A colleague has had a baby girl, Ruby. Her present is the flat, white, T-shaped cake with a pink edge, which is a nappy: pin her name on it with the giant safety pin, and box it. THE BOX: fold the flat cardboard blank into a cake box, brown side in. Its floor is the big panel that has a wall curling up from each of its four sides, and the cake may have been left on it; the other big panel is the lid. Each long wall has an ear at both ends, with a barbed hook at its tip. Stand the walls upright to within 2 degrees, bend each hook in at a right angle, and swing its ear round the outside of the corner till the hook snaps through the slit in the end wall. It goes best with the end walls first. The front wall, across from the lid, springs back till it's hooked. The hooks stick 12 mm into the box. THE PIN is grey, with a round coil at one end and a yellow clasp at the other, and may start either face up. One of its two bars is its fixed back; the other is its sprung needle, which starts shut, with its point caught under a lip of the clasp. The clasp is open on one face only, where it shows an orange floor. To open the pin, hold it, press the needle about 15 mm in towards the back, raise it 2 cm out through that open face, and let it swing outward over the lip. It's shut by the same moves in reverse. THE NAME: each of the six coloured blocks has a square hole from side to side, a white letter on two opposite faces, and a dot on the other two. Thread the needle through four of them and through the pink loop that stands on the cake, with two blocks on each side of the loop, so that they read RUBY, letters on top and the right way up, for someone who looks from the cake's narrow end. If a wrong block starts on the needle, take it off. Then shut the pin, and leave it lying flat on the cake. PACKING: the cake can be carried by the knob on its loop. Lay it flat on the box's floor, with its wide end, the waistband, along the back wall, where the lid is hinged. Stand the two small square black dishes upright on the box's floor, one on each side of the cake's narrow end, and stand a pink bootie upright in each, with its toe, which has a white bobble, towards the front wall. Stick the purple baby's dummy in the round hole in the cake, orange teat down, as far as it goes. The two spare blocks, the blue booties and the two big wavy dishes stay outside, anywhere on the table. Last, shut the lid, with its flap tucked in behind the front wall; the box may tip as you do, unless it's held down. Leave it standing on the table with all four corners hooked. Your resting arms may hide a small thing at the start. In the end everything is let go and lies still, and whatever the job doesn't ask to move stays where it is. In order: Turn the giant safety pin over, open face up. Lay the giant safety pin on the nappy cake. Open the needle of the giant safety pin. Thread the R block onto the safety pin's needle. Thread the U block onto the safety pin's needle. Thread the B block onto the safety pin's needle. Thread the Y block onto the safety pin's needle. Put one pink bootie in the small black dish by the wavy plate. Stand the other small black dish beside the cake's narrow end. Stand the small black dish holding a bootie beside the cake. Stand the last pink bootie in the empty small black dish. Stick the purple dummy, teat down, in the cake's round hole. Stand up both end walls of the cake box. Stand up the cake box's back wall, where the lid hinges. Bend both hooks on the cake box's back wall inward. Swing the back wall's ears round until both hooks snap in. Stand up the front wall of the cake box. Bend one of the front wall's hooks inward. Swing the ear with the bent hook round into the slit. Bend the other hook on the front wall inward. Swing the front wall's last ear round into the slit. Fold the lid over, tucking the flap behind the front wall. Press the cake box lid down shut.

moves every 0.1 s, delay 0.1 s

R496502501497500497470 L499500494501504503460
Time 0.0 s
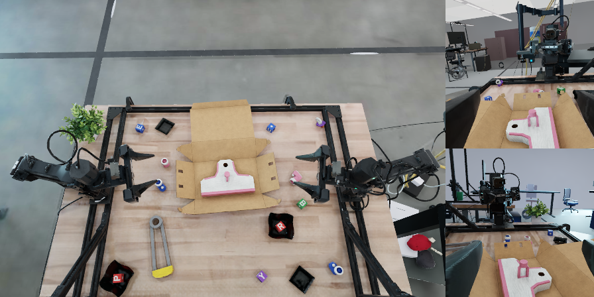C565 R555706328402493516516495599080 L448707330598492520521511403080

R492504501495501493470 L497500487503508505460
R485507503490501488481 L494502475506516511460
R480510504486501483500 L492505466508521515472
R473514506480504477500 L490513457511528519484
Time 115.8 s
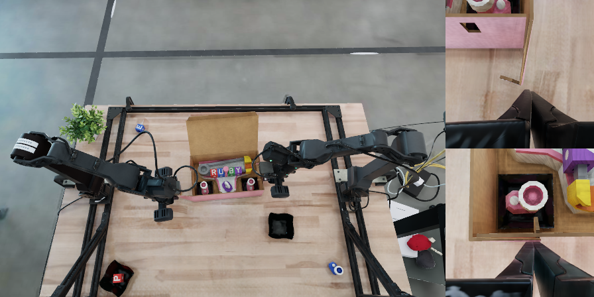C565 R536747333458591496491501600000 L459748316542590504508501400000

L513500512
L507500520
L507500520
L509501517
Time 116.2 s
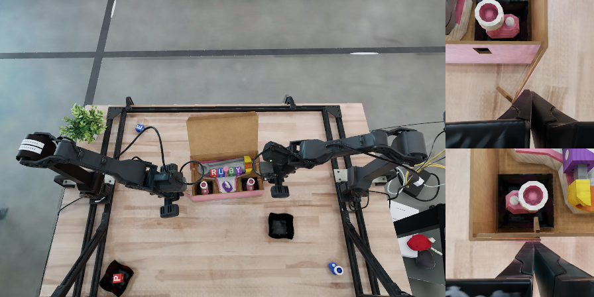C565 R536747333458591496491501600000 L463748321542590504508501400000

L507500509
L503500503
hold
hold
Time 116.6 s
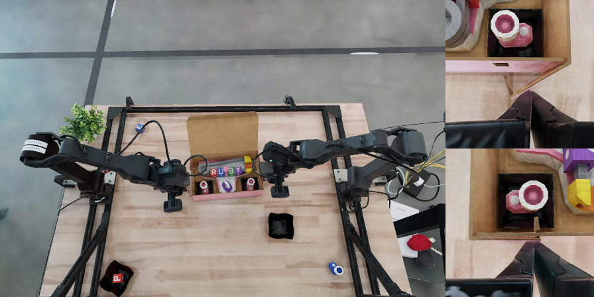C565 R536747333458591496491501600000 L465748324542590504508501400000

hold
L504500503
L508500506
L509500506
L508500505
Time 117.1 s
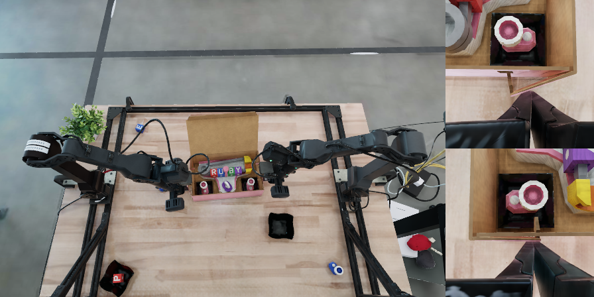C565 R536747333458591496491501600000 L467748325542591504508500400000

L508500505
L508500506
L505499504
L503498502
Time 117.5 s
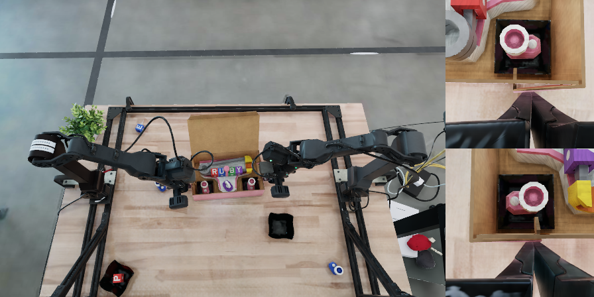C565 R537747333458591496491501600000 L470748327542591504508500400000

hold
hold
R507498501 L493499501500500498500
R515497503498501501500 L485498501500500496500
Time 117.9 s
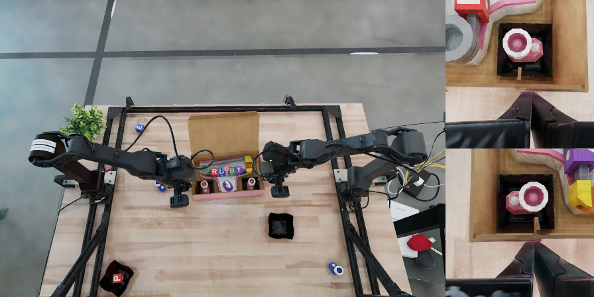C565 R537747333458591496491501600000 L470748327543590504508500400000

R515484514493502504500 L484486516502501488522
R512470523490502507500 L488474530503501481522
R504455531486502510500 L495462543504501474516
R499449534484502511500 L499457548504501470500
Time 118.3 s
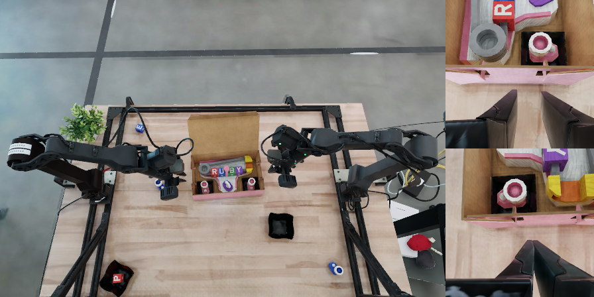C565 R541738340451586488493510599000 L465741336560580506508502400020

R497446536483503511500 L501454552504502468500
R496446534483503511500 L501454551505502468500
R497454530485502509500 L501453551505502468500
R497461525487502508500 L500453549505502469500
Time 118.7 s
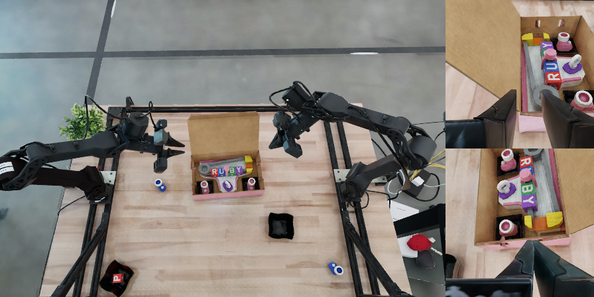C565 R539717355437573472495532595000 L466722357588546509508504400021

R498474517491501505500 L500460542504502473500
R499482511494501503500 L500467535503502477500
R500492505 L500479523501501485500
R500498502 L500486515501501490500
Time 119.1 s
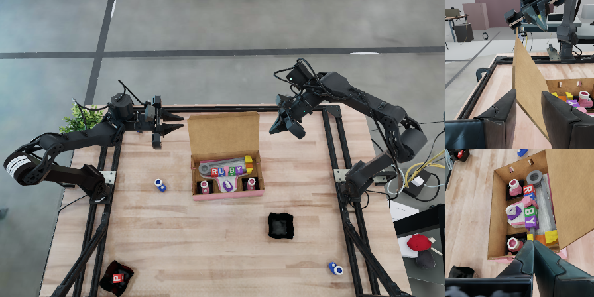C565 R539707361432564465494542590000 L467706373599511509508506401021

L501494506501501495500
L500498503
hold
hold
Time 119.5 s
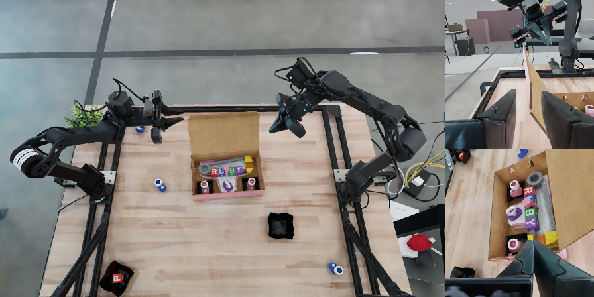C565 R538707362432564465494543590000 L467704376600504508508506401021

hold
hold
L509501500500500500495
L518500500501500500495
L522500499
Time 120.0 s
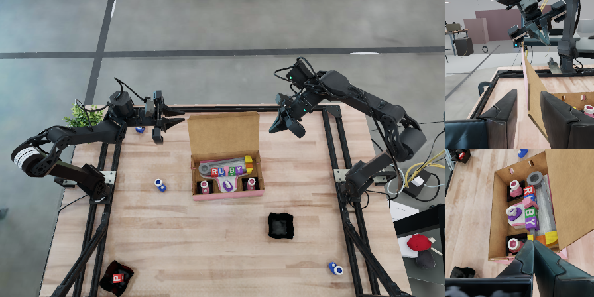C565 R538707362432564465494543590000 L469704375600505508507506400018

L521500500
L513500500501500500483
L504500500500500500483
L500501501500499501494
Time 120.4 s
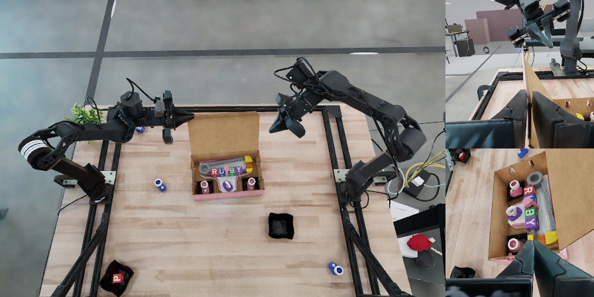C565 R538707362432564465494543590000 L476704376600505508508508401004

hold
L500500497504500500500
L500498494508500500500
L500497489516500501498
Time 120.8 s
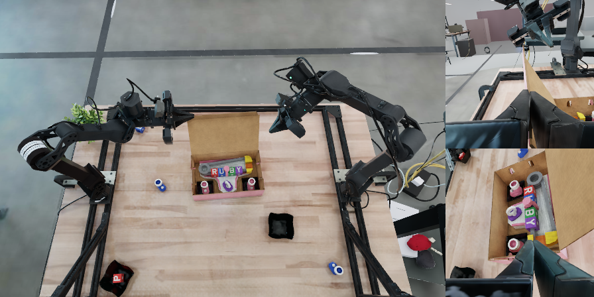C565 R538707362432564465494543590000 L476704375600505509508511401002

L501495485523500502498
L501496480529499503498
L502496477533499502498
L502498476534499502498
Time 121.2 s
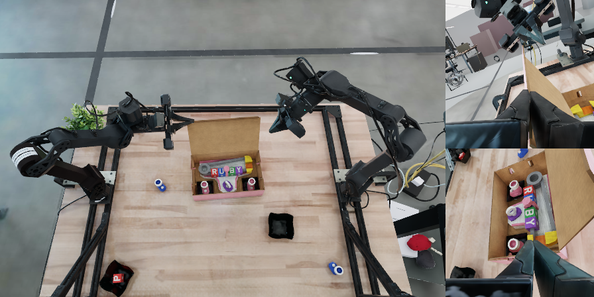C565 R538707362432564465494543590000 L476702369599504510507543410002

L501499476535500503498
L501500476535500503498
L501501476535499503498
L501504477534499502498
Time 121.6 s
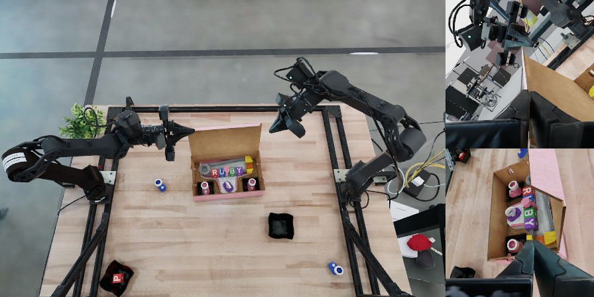C565 R538707362432564465494543590000 L477701359599503512505581442002

L501505477535500502498
L501506479535500503498
L501507479535499503498
L501509480535499502498
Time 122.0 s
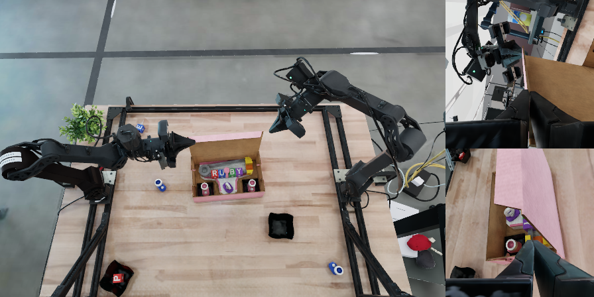C565 R538707362432564465494543590000 L478703350599500513501599486002

L501510480535499502498
L501511482534499503498
L501511483534499503498
L501511487529499503498
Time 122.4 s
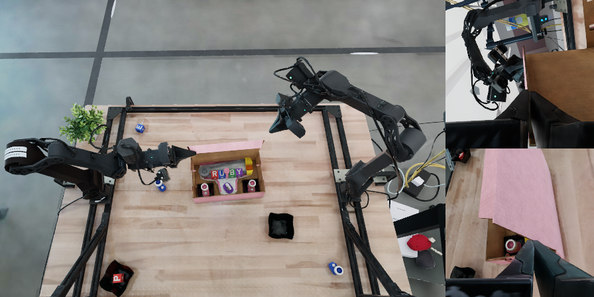C565 R538707362432564465494543590000 L478706342599498512498594534002

L500510489524500502498
L500507493516500501498
L500505496511500501498
L500503498505500501498
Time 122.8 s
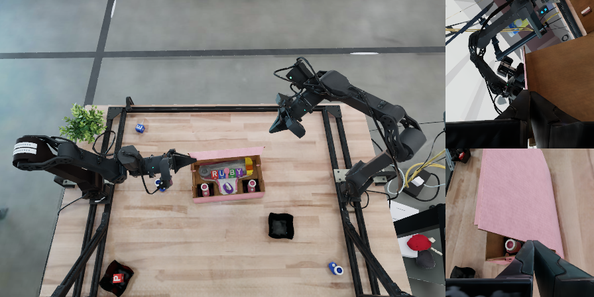C565 R538707362432564465494543590000 L479709338599496511496579561002

L500503499
L500502499
L500502500
hold
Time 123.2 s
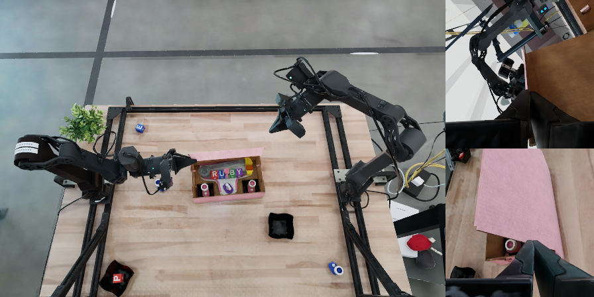C565 R538707362432564465494543590000 L479709338599496511496577563002

L500502500
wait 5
R493500497 L499501500500500500514
R486500495501499500500 L499500500500500500514
R475499490502499500500 L494501499499500502511
R467499487503500500500 L489498499499500503500
R457499483503500499500 L483499500499500512500
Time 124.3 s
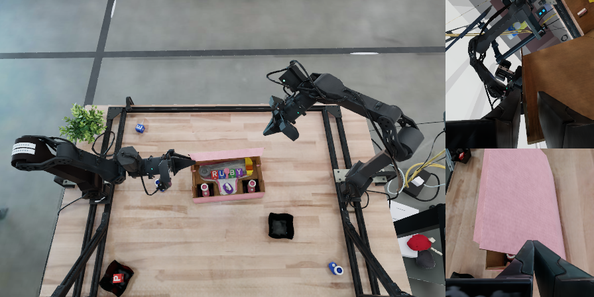C565 R531707358432565465493541591000 L477710337599498511494578563015

R452500482503499499500 L480499500498500519500
R457501483503499499500 L479499499497499522500
R463502486503500499500 L479496499498499521500
R474501490 L485494499499500515500
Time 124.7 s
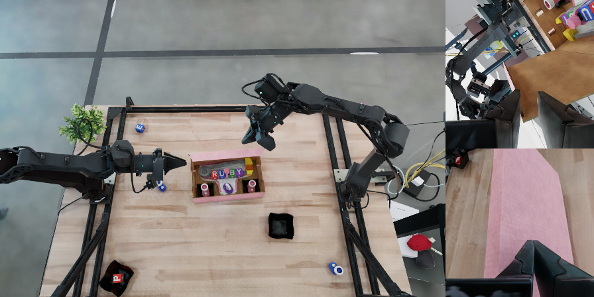C565 R514707351434568468492537593000 L470710337597524510475576560015

R482501493 L489495500499500510500
R492500497 L495496500500500504500
R498500499 L498497501
hold
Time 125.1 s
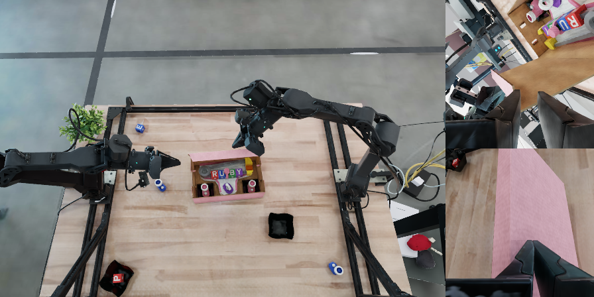C565 R508708349434569469493536593000 L466709336592537510465573559015

hold
L500498500
hold
hold
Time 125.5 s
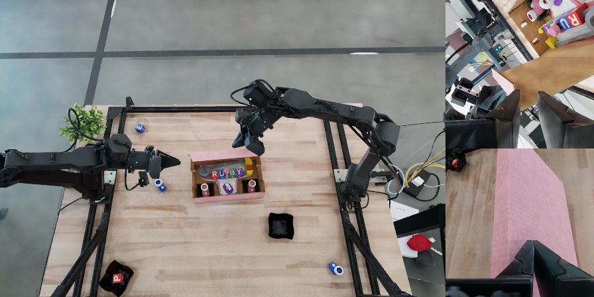C565 R508708349434569469493536593000 L466709336593536510465573559015

hold
hold
R501504490503499498500 L499501499496498500525
R501507479506498497500 L499501498492497500525
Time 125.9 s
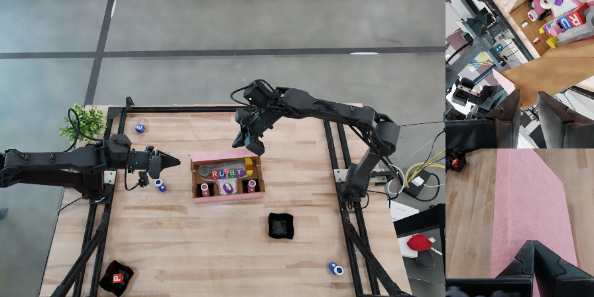C565 R508708348435569469493535593000 L466709336593536510466573559020

R501514471510498495500 L497502497483494501514
R502518468513498494500 L495504496477492501500
R502524468513499493500 L493504493469490501500
R502526471513499493500 L492505492464488501500
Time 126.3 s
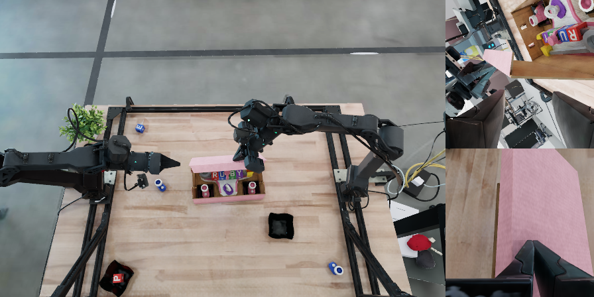C565 R508714337441577478492521597000 L464710335592539509460585535039

R502530475513500493500 L491505492462485502500
R502532477514500493500 L491506492462484502500
R502530484510500494500 L491506492462484503500
R501525489506500495500 L491506492462484503500
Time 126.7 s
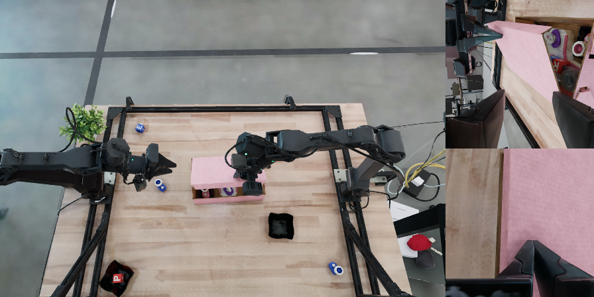C565 R509725327448585493492503600000 L460712332589545507457588480039

R501520494502500496500 L490506491462482503500
R501518495501500496500 L490506491463481503500
R501516496500500496500 L491505491463481504500
R501517497500500496500 L491505492464480504500
